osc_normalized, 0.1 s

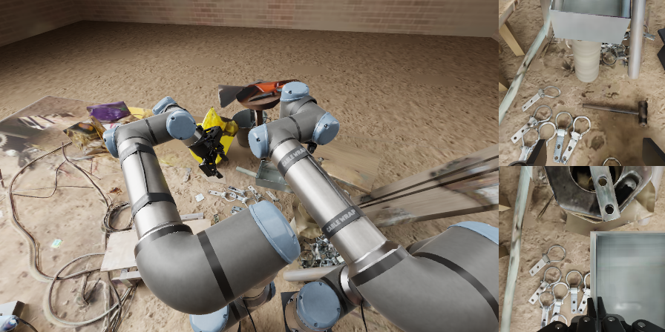R 423 -121 498, 0 -1 -100, -94 35 0, 4. L 443 112 488, -9 -50 -86, -97 23 -3, 88. Camera -114 27 1090, 68 -2 -73, -5 -100 -3

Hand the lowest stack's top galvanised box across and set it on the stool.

[0.000, 0.000, 0.000, 0.000, 0.000, 0.000, 1.00, -0.104, -0.168, 0.062, -0.027, 0.021, -0.038, -1.00]
